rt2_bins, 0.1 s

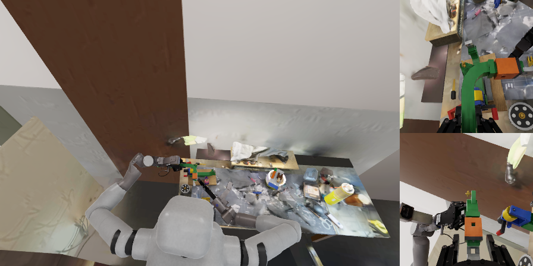R 389 -22 167, 66 72 21, 38 -8 -92, 43. L 473 89 197, 28 -76 -59, -93 -6 -37, 20. Camera -102 -39 1193, 65 4 -76, 8 -100 2

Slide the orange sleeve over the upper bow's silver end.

0 128 127 128 128 128 128 99 128 128 128 128 128 128 230
